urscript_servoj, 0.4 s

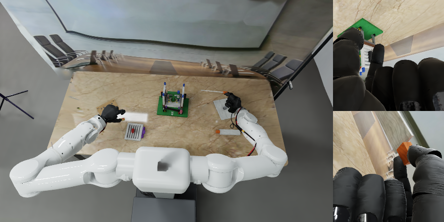R joints -49 -21 17 -76 106 -8 8, 561 -374 216, 74 44 51, -56 -1 83, 14, tips 13 -133 184, 13 -157 184, -3 -130 114, 11 -124 105, 25 -126 96. L joints 28 17 4 -129 26 -4 17, 350 269 240, 8 -45 -89, 97 -17 17, 25, tips -15 140 200, -14 162 188, -25 138 99, -4 131 97, 12 130 94. Camera -166 -34 1308, 47 3 -88, 5 -100 -1
servoj([-0.8561, -0.3615, 0.3015, -1.3268, 1.8550, -0.1326, 0.1358]) # right
rq_move(219) # right
set_thumb([0.013, -0.133, 0.184]) # right
set_index([0.013, -0.157, 0.184]) # right
set_middle([-0.003, -0.130, 0.114]) # right
set_ring([0.011, -0.124, 0.105]) # right
set_little([0.025, -0.126, 0.096]) # right
servoj([0.4891, 0.2909, 0.0682, -2.2517, 0.4577, -0.0636, 0.2992]) # left
rq_move(193) # left
set_thumb([-0.015, 0.140, 0.200]) # left
set_index([-0.014, 0.162, 0.188]) # left
set_middle([-0.025, 0.138, 0.099]) # left
set_ring([-0.004, 0.131, 0.097]) # left
set_little([0.012, 0.130, 0.094]) # left

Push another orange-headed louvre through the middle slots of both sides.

servoj([-0.8609, -0.4888, 0.2765, -1.3242, 1.8069, -0.1886, 0.0371]) # right
rq_move(255) # right
set_index([0.013, -0.158, 0.185]) # right
set_little([0.025, -0.127, 0.096]) # right
rq_move(188) # left
set_thumb([-0.014, 0.140, 0.200]) # left
set_index([-0.013, 0.162, 0.187]) # left
